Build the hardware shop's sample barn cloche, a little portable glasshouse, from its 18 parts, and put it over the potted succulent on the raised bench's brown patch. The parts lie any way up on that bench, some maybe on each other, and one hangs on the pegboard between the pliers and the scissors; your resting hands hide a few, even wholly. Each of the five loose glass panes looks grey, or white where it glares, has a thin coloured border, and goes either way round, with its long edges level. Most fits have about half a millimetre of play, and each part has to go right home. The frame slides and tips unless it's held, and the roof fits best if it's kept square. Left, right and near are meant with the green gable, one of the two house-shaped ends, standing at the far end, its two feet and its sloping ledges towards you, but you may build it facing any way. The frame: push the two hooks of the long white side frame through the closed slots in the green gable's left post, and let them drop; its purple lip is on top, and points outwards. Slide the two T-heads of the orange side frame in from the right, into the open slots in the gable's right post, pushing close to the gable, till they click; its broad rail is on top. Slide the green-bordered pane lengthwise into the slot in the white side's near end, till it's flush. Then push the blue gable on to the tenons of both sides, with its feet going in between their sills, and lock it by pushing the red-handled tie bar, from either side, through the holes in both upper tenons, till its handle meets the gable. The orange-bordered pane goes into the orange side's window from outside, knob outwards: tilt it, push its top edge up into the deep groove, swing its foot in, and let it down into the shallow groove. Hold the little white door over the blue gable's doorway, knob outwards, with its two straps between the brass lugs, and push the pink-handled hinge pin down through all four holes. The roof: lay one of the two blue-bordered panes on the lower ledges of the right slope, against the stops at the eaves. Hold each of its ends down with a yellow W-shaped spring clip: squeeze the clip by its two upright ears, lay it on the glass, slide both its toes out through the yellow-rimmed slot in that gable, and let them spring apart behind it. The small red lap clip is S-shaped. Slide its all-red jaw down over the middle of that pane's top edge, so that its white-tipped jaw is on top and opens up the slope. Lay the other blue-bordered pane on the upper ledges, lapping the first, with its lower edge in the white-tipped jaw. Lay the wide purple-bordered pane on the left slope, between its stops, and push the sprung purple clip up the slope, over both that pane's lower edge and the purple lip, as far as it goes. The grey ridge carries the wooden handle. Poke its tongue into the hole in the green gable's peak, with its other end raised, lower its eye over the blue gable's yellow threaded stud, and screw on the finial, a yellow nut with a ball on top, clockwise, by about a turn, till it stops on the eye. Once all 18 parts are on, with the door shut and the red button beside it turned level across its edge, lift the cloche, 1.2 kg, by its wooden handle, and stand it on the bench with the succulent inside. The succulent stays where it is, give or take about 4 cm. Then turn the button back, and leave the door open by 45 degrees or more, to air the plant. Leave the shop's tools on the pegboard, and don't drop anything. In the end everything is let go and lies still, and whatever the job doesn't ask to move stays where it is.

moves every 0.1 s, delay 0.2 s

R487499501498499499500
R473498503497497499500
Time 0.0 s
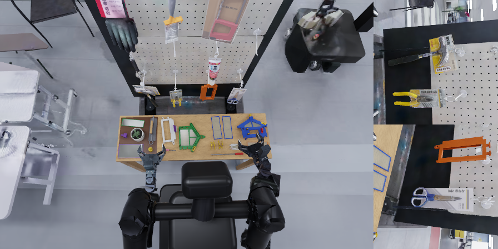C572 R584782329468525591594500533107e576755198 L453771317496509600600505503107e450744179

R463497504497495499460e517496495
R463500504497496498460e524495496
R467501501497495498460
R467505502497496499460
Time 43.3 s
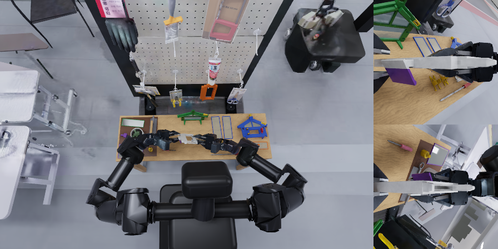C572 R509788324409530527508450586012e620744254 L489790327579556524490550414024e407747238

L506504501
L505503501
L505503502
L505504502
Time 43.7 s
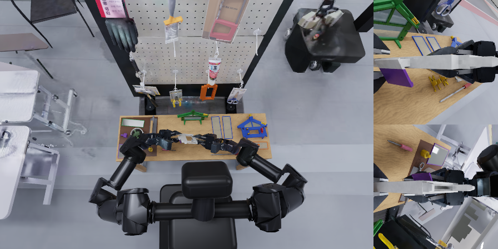C572 R509788324409530527508450586012e620744254 L492792328579556524490550414024e409749239

L504503501
L502502500
hold
L500500500500500500476
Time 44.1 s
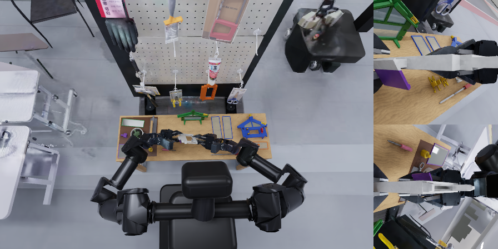C572 R509788324409530527508450586012e620744254 L493793328579556524490550414024e410749240

L500499500500500500476
L500499500500500500487
L500500500500501500488
L500500500500501500488
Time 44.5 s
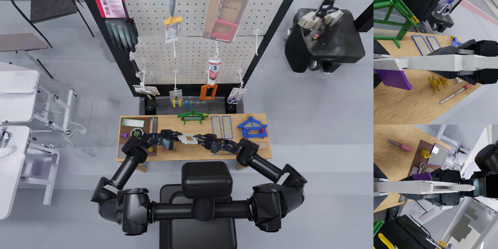C572 R509788324409530527508450586012e620744254 L493793328579556524491550414012e410750240

hold
hold
hold
hold
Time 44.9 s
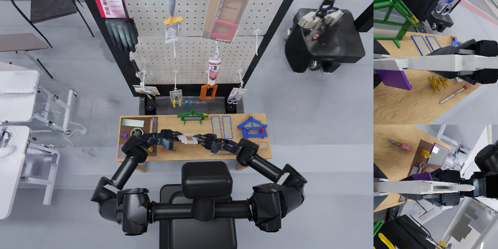C572 R509788324409530527508450586012e620744254 L493793329579556523490550414012e410750240

hold
hold
hold
R500500500500500500514
R500500500500500500513
R500500500500500500510
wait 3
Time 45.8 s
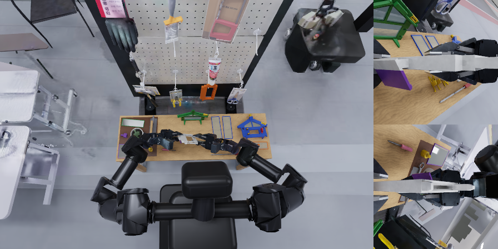C572 R509788324409530527508450586023e620744254 L493793328579556523490550414012e410750240

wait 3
R508498498
R514496496
R515496496
R508497497
R507498498
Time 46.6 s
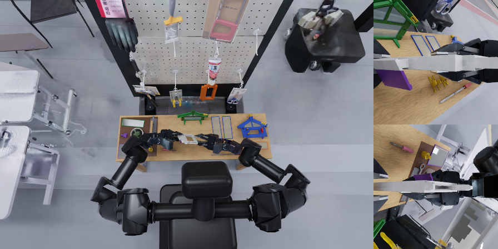C572 R513786323408530526508450586023e622742253 L493793328579556523490550414012e410750240

R508497498
R508498498
R507498498
R507498498
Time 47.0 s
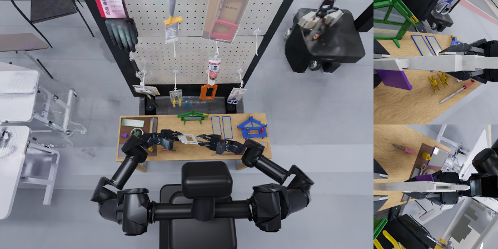C572 R515785322408530526508450586023e625740252 L493793328579556523490550414012e410750240

R508498498
R506498498
R503499499
hold
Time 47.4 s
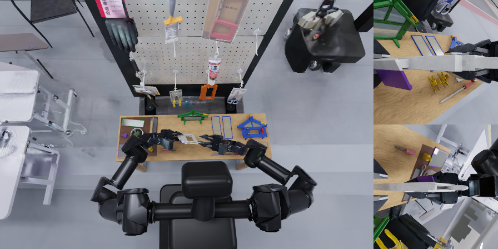C572 R518785321408530526508450586023e626738251 L493793328579556523490550414012e410749240

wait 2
R505498500 L501497502502502503490
R510496498 L501495504505504507490
R509496502499500499500 L501491506507507510490
R506496505497500498500 L501491506508509512490
